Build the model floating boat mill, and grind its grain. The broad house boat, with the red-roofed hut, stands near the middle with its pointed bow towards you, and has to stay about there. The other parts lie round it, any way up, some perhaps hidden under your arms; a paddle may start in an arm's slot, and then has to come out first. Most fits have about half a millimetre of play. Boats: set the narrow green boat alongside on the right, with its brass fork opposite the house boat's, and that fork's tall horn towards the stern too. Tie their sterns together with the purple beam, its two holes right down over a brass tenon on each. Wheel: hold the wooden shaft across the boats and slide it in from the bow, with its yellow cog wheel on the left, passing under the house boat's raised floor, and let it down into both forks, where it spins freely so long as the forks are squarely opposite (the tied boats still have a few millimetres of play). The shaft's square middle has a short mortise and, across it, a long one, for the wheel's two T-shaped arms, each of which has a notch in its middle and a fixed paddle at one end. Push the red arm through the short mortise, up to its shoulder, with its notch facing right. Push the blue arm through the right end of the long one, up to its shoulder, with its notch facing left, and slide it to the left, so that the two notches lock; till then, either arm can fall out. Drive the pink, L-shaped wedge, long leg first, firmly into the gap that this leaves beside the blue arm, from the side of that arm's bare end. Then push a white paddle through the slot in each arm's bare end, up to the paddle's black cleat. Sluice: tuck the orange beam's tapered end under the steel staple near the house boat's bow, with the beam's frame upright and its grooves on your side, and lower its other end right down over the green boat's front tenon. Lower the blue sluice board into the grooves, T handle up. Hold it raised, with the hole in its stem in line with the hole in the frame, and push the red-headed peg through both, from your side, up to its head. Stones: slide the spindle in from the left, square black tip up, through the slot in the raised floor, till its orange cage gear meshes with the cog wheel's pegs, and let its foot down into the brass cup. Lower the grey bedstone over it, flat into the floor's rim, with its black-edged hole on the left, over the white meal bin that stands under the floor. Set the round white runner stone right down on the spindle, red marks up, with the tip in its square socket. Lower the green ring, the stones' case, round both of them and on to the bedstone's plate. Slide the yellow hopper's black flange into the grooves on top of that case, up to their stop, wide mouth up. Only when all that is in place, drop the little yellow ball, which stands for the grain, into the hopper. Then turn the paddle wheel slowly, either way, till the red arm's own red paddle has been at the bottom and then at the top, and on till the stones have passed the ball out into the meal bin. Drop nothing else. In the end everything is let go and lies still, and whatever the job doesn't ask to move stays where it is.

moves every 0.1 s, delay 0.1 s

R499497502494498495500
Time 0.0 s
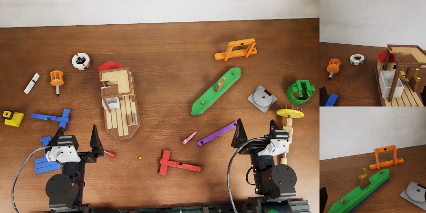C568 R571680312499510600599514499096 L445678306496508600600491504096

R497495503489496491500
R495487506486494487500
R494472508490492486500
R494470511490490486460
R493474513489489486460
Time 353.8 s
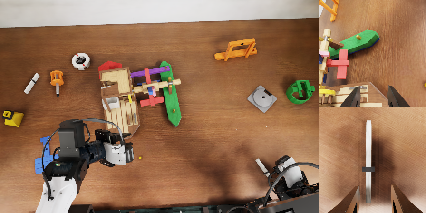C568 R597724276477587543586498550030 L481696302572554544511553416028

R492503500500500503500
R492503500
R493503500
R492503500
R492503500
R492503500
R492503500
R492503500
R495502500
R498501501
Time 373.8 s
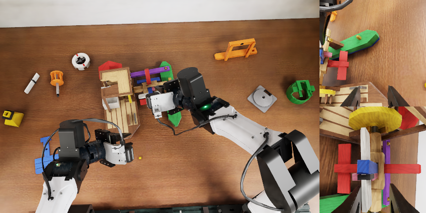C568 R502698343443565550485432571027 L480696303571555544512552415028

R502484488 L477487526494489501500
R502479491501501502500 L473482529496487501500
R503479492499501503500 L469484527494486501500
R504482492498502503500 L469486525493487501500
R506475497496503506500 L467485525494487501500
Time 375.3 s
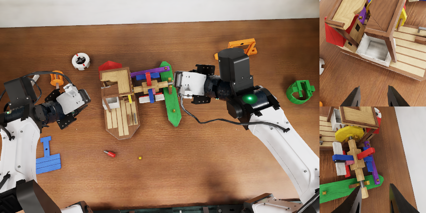C568 R518665338434558548513446583027 L441688331546571553553525419028

R513446496496503516500 L462498524494488500500
R513445494497503516500 L461500523494488500500
R513446491496502516500 L459501522493488500500
R514448490496502515500 L459502521493488500500
R513447488497502515500 L459504519494488500500
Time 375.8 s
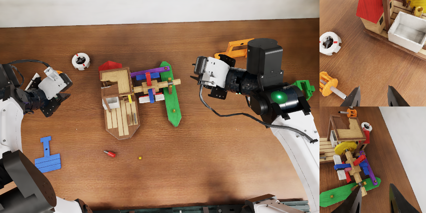C568 R526649335428550548527456586027 L426690340539576552565518426028

R513448485497502515500 L458506518494488500500
R512449484497501515500 L459507516494488499500
R507461489498500511500 L458509514494488499500
R501474495499499507500 L458510513493488499500
R498485499500499504500 L458510512494488499500
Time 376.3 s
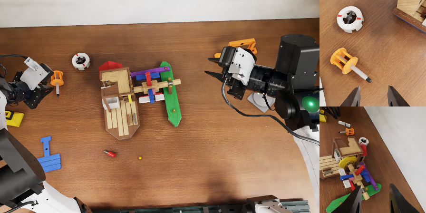C568 R531637330424543549535463586027 L411693345533579552575512434028

R499489502500499503500 L458512510494488499500
R499489502 L457514508494488499500
R499489502 L458514507494489499500
R499489503 L458516505493489499500
R500489503 L458517503493488499500
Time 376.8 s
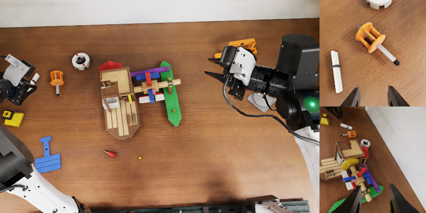C568 R531636330423542548534464587027 L393700348527583549584504446028

R500489503 L461517503494489500500
R500489503 L466518502495490500500
R499489503 L473517502495492499500
R500489503 L478516501496493499500
R499493503 L481513502497494500500
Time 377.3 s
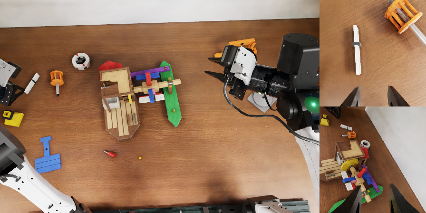C568 R531634329423541548535464587027 L381707349523586546590500456028

R500495503 L486508501498495500500
R500495503 L490507504499496500500
R499495503 L493507505
R499495504 L493509506
R499495503 L494510507
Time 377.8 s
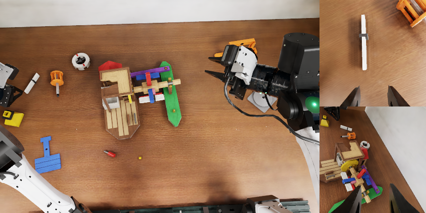C568 R531634329423541548535464587027 L379711349522587545591499459028

R499495503 L494510507
R499496503 L495509507499498501500
R499496504 L496506507
R500496504 L496503506
R499496503 L496502506
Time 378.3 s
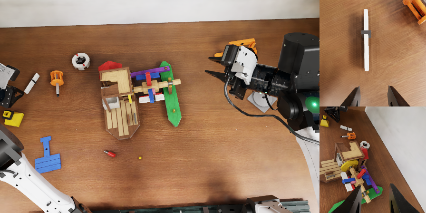C568 R531634329423541548535464587027 L378714349521587544592498460028

R499496503 L496501506
R500496504 L496501505
R500496504 L496501505
R499496503 L497501505
R499496503 L497501505
R499496503 L497501505
R499496504 L497501505
R499496504 L497501505
R499497503 L497502504
R499498503 L498501502
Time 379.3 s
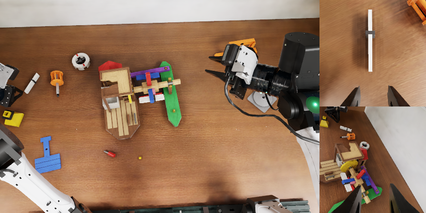C568 R531634329423541548535464586027 L377714350520587545592499461028

R499498503
R499498503
R499498503
R500499503
R500500502
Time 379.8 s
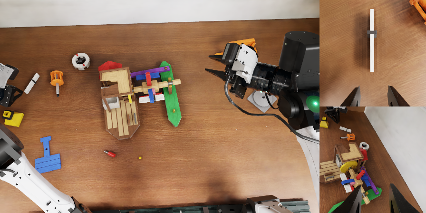C568 R530633330422541548535464586027 L376714350520587545592499461028

hold
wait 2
L503508505
L506513509
L507514508
L510515506
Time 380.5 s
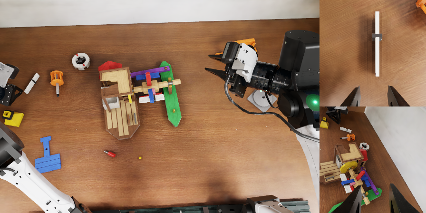C568 R530633330422540548535464587027 L376716353519587546592500462028

L508514505
L506513504
L506512502
L506511502
L506509503
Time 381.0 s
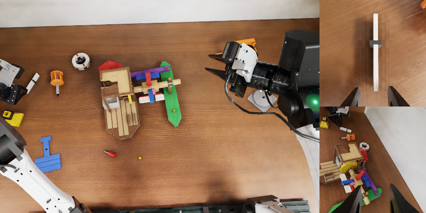C568 R530633330422540548535464587027 L377720355519587546592500462028

L506510503
L507511503
L506510502
L506507500
L505505499
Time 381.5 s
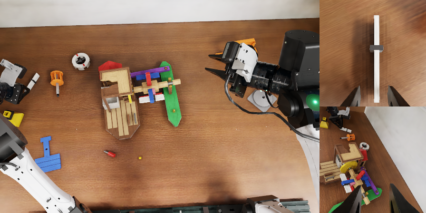C568 R530633330422540548535464587027 L378723356519587546592500462028

L504503499
L504503499
L504503499
L504503499
L504503499
L504503499
L504503499
L504503499
L503503498
L502503498
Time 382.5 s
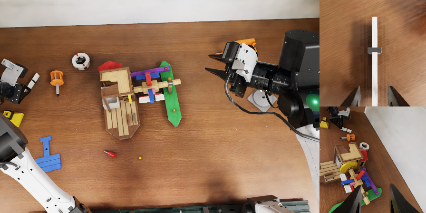C568 R530633330422541548535464587027 L379723357519587545592500462028

L502503498
L502503498
L502503498
L502503498
L502503498
L502503498
L502503498
L502503498
L502503498
L502503498
L502502498
L501501499
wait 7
L499502500501500500500
L499503500
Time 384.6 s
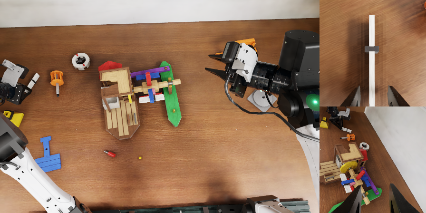C568 R530633330422541548535464587027 L379724356519587545592499462028

L499503499
L499502499
L499502499501500499471
L499501499501500499471
L499501499501500499492
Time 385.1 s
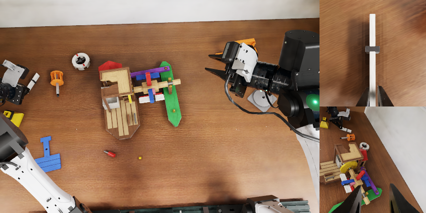C568 R530633330422541548535464587027 L379724356519587545592500461006

L499501498
L499501498
L499501498
L499501498
L499501498
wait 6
R491505506500500500521 L501490499
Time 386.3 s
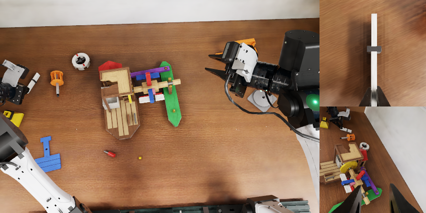C568 R530633330422541548535464587027 L379724357520586546592499461004

R483509512500500500521 L500478500
R478513516500501500510 L499468501
R477519514 L496458505503500503496
R486520509496502499500 L495451515508502507496
R494520505495503498500 L498445520511504509496
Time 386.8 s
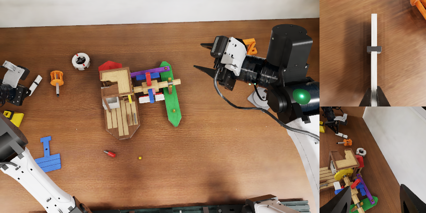C568 R524633335421537548534462586047 L382723354525588541592493461004

R498517503496503498500 L505440527515508513496
R498515502497502498500 L514437535518513516496
R498515501497501498500 L524439538520516517496
R497514501498501498500 L531447533518518515496
R497514501498501498500 L522459521513513511496
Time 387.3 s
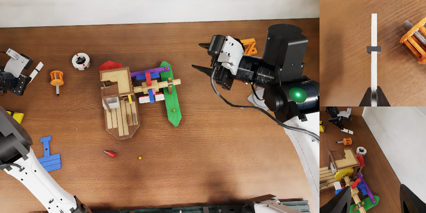C568 R524634335422538549536463586047 L386712363519584551587510451004

R497514501498501498500 L521460520513512511496
R497514501498501498500 L523456522516513513496
R497514501498501498500 L520456519514511511496
R498512501 L526452519515513511496
R500507501 L528451520517513512496
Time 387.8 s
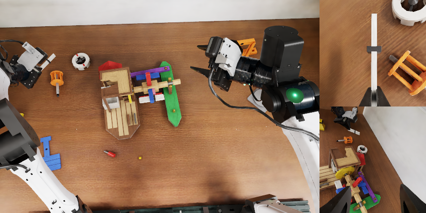C568 R523636335422539549535464586047 L396707371519579558576525440004

R500503500 L523456516515511510496
L528454515515512511496
L530452516517513512496
L525455513514511510496
L529452513515512510496
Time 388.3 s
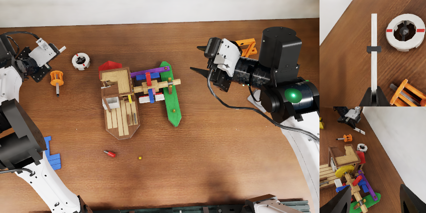C568 R523637336423540549536464586047 L406701376520572566564542435004

L531450513517513511496
L527454510515511510496
L532452509516512510496
L534451509518512511496
L528455507516510509496
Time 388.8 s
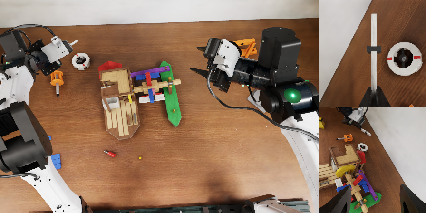C568 R523637336423540549536464586047 L417694381523565573549557434004

L532453505516511510496
L534452504517512510496
L529454503516510509496
L533452502517511509496
L535451500518511510496
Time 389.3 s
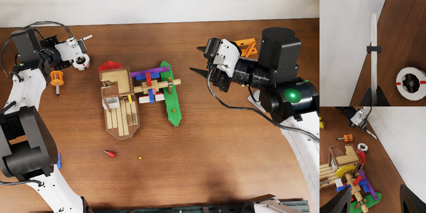C568 R523637336423540549536464586047 L430686383528554579533572439004

L531455499516510509496
L534453497517511509496
L534452496518511509496
L531455496516510508496
L534454494517510508496
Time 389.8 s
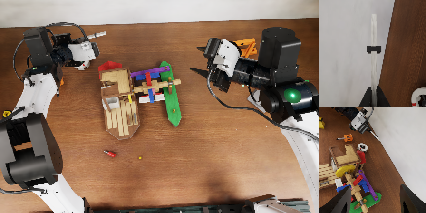C568 R523637336423540549536464586047 L442679383534545582519582447004

L535452491519510509496
L531456491517509508496
L533454489518510508496
L534454487519510508496
L531457487517509507496
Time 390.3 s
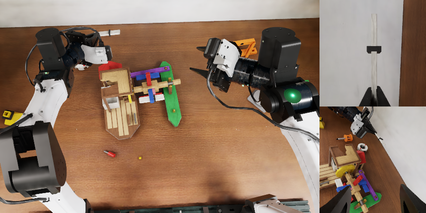C568 R523637336423540549536464586047 L456670380542533584504592462004

L532456485518509507496
L533455483519509507496
L529458483517508506496
L531457481518508506496
L531456478520508506496
